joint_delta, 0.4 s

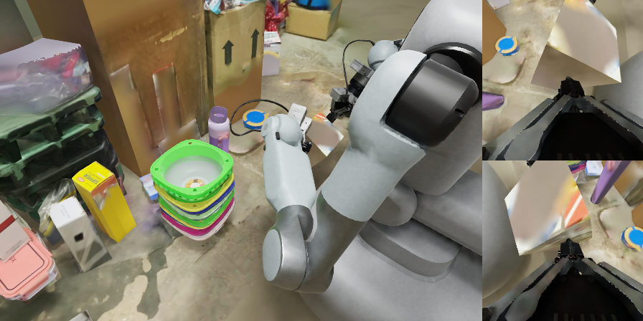R joints -85 33 23 104 12 -10 -46, 298 -232 222, 25 60 -76, 92 -38 0, 0. L joints 50 -64 18 -104 8 39 43, 300 -100 222, 9 -64 -76, -99 -15 0, 0. Camera -55 651 1053, 42 -51 -74, -77 -64 0

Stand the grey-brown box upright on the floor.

R484487522521518497492500 L502490491475507516513500
